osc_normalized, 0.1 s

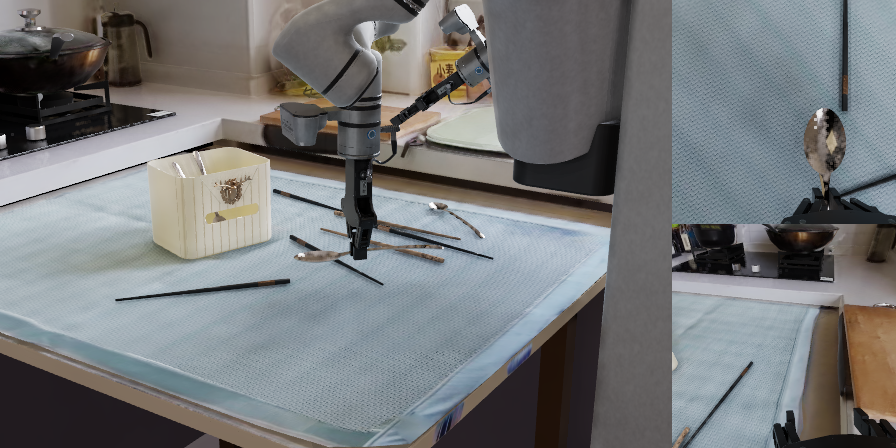R 417 -334 136, 78 20 -60, 25 -97 0, 63. L 224 131 54, 1 0 -100, 75 -66 1, 10. Camera -435 1183 511, 52 -79 -32, -84 -55 -1

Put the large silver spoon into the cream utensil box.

[0.000, 0.000, 0.000, 0.000, 0.000, 0.000, -1.00, 0.040, -0.005, 0.065, 0.001, 0.004, 0.005, 1.00]
